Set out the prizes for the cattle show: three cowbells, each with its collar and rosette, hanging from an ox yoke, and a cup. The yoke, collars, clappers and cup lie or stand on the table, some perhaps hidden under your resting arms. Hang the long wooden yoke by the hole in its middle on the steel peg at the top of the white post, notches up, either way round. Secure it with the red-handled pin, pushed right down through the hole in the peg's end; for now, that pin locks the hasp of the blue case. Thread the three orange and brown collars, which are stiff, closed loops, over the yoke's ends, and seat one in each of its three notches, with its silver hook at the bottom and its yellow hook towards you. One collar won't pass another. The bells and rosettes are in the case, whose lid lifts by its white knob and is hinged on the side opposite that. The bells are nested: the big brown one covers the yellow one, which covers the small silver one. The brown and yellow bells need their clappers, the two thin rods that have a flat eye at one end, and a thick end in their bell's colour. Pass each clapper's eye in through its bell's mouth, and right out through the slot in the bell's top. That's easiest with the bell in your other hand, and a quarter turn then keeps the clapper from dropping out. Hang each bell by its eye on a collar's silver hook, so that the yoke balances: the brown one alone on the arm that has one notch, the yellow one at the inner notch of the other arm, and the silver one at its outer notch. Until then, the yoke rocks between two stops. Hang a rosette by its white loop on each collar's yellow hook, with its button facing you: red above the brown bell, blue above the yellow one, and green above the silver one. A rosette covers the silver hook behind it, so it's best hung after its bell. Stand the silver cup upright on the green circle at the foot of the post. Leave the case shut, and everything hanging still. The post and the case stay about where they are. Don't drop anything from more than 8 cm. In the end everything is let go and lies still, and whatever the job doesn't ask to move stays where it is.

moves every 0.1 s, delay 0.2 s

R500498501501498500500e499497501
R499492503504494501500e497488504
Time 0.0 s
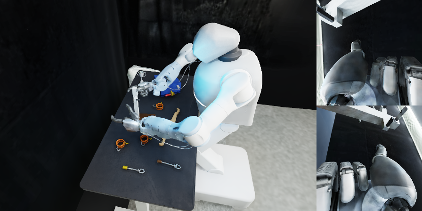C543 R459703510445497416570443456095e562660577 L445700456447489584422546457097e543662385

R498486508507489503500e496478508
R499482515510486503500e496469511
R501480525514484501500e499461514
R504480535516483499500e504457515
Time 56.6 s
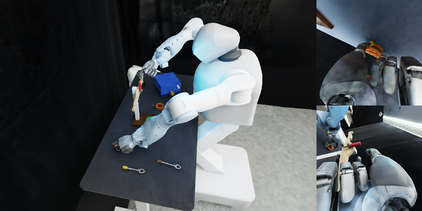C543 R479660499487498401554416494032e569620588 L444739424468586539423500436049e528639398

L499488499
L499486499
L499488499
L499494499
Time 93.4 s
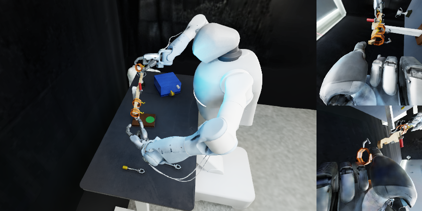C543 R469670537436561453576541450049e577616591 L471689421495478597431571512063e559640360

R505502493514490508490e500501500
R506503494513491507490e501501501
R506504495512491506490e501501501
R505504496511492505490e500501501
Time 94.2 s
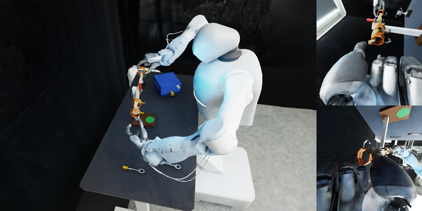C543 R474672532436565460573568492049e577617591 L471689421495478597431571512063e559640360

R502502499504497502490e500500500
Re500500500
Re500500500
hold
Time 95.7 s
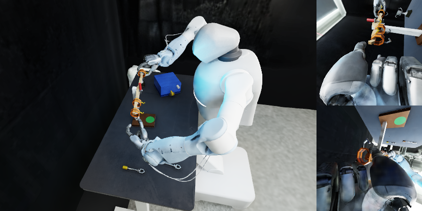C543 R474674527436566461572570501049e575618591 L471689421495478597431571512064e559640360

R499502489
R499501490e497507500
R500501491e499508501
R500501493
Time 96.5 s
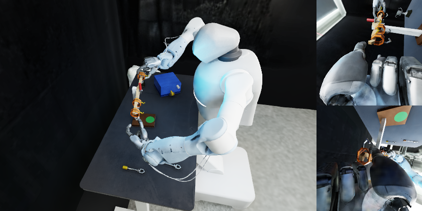C543 R473675520436566461572570501049e572620589 L471689421495478597431571512064e559640360

R500501495e500508502
R500503498
R500504500
R500504501
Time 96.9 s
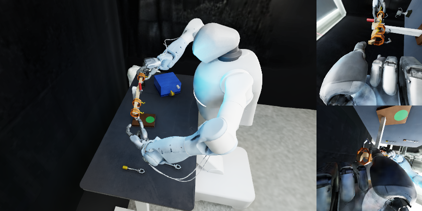C543 R473675518436567461572570501049e571622589 L471689421495478597431571512064e559640360

R500504501
R499504500
R499503500
R500503501e502508503
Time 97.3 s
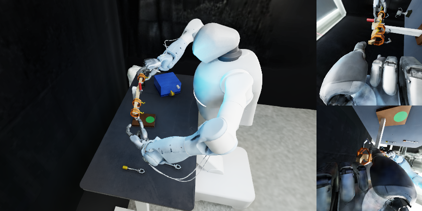C543 R473677518436566461572570501049e571623589 L471689421495478597431571512064e559640360

R500503501e503510503
R500504501
R500504500
R500504500
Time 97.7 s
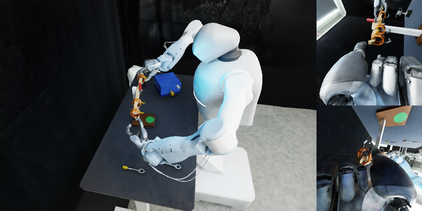C543 R473678518436566461572570501049e571625590 L471689421495478597431571512064e559640360

R500504501
R500502501500500500520
R500500500500500500520
R500500500500500500516
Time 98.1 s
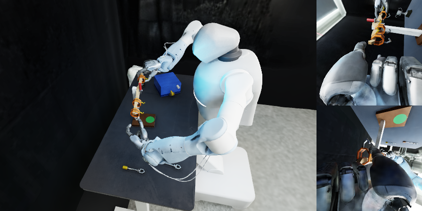C543 R473679518436566461572570501049e571625589 L471689421495478597431571512064e559640360

hold
hold
hold
hold
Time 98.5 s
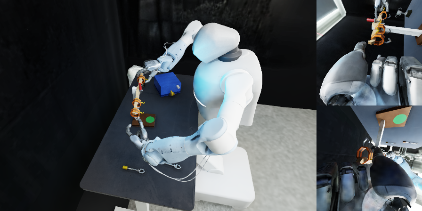C543 R473679518436566461572570501063e574625591 L471689421495478597431571512064e559640360

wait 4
R501499518503502499500e511497506
R507495557510507494500e538492518
R517494577512510489500e558494524
R519495556506507490500e548502516
R509498521501503495500e520503506
R501499504
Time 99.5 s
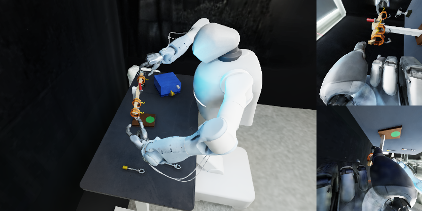C543 R479678543442578477580560502063e586623596 L471689421495478597431571512064e559640360

hold
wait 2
R502503497500499499500e499499500
R508510488501496497500e496495498
R517519478503492494500e491490496
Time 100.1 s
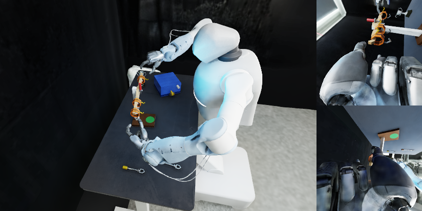C543 R480678543444579477581558502063e589623597 L471689421495478597431571512064e559640360

R526527473505489491500e488485494
R535533473506488489500e486480492
R542536477507488487500e485475489
R549538486509488485500e485472486
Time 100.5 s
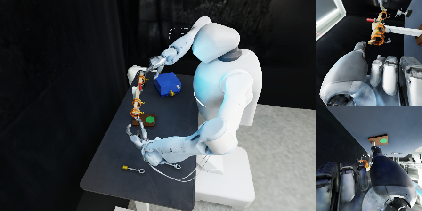C543 R491690532458587475587547518063e585617594 L471689421495478597431571512064e559640360

R554536498510490485500e488469484
R556532510511492484500e491467482
R555526521512495484500e494467481
R552519528511498486500e497468481
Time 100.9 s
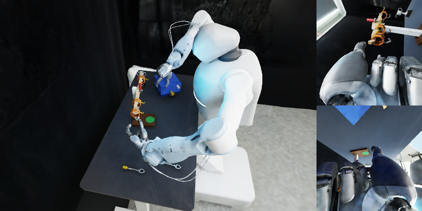C543 R514706531484597484591521536063e580605588 L471689421495478597431571512064e559640360

R547512532510500487500e500471481
R541506532510501489500e502474482
R533502528508502492500e503478484
R525499521506502494500e503484488
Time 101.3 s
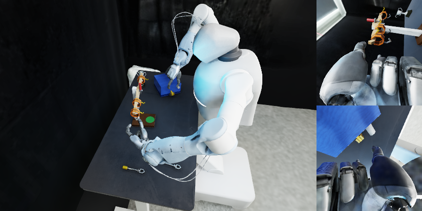C543 R535713544505600500592496538063e579593580 L471689421495478597431571512064e559640360

R514499512503502496500e502491493
R505500504e500497497
hold
hold
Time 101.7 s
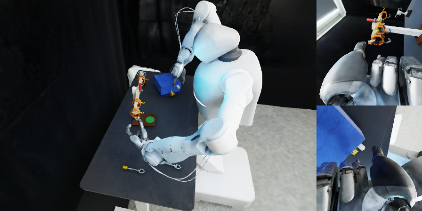C543 R542712550511599505593488535063e580588577 L471689421495478597431571512064e559640360

hold
hold
R500504501500499500476
R500508501500499500476
R501509501500500500493e481502490
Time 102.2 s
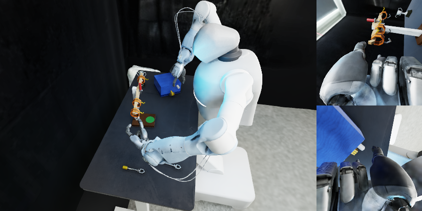C543 R542713550511599505593488536050e578588576 L471689421495478597431571512064e559640360

R501508501e478500486
R501508501
R500507501
R501506501e488503493
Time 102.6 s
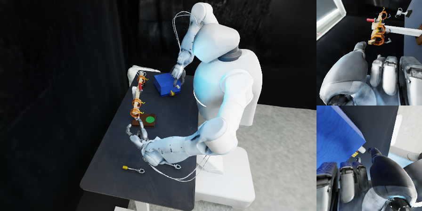C543 R543717550511599505593488536040e572589573 L471689421495478597431571512064e559640360

R501505500e486502490
R500505501
R500505501
R500504501
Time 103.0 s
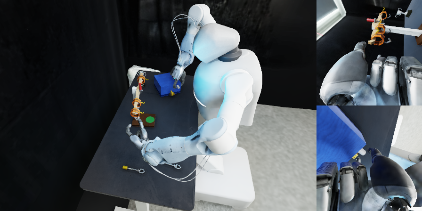C543 R543719550511599505593488536040e568591572 L471689421495478597431571512064e559640360

R500503500e493502495
R500503500e493501495
R501503501
R501503501
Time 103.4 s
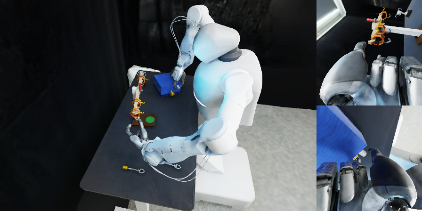C543 R543720550511599505593488536040e566592571 L471689421495478597431571512064e559640360

R500504500
R500504500
R500503501
R500503500
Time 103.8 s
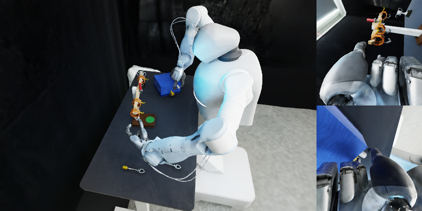C543 R543722550511599505593488536040e565593571 L471689421495478597431571512064e559640360

R500504500
R501504500
R501502500500500500460
R500500500500500500460
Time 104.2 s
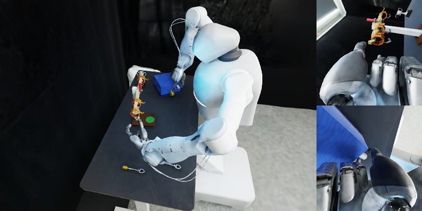C543 R543723550511599505593488536040e565594572 L471689421495478597431571512064e559640360

R500500500500500500487
R500500500500500500487
R500500501500500500487
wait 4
R499495502
R498489504
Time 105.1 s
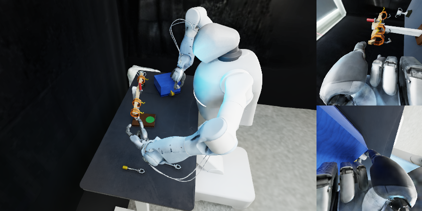C543 R543723550511599505593488536016e565594572 L471689421495478597431571512064e559640360

R498487505500499501490
R498487505
R498489504
R498490504
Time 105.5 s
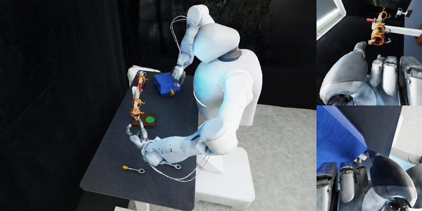C543 R543718552510599504592489537016e568590571 L471689421495478597431571512064e559640360

R498489506501499501490
R497488506e501489489
R497488506e500489488
R498490505
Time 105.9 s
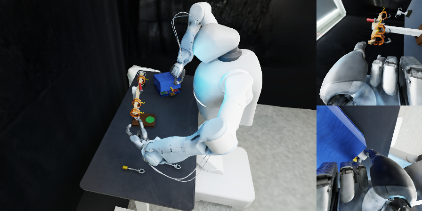C543 R542714554509599505592489538016e570586569 L471689421495478597431571512064e559640360

R497490506501499501490
R497489507
R497489508500499501490
R497489508500499502490e500492489
